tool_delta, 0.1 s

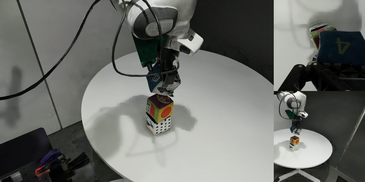R 85 466 615, -5 97 22, -20 -22 95, 70. Camera 747, 0 65 76, 100 0 0

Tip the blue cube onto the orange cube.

R505502515509482480460
